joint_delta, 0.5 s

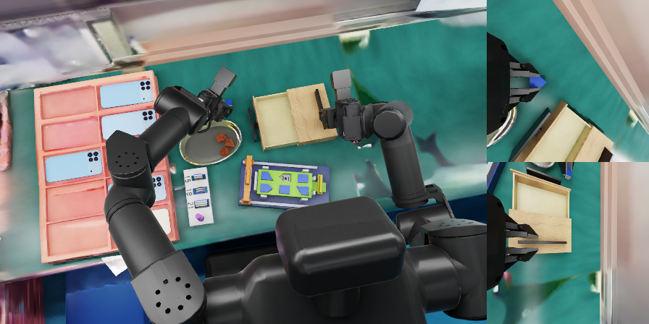R joints -14 -15 6 -105 -69 81 -54, 460 -195 102, 46 3 -89, 5 -100 0, 21. L joints -66 27 -96 -61 69 32 -6, 560 109 25, 35 -35 -87, -71 -70 0, 25. Camera 65 122 1175, 25 -4 -97, -14 -99 0

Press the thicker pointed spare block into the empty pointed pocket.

R500500500500500500500499 L472532511436520539521488
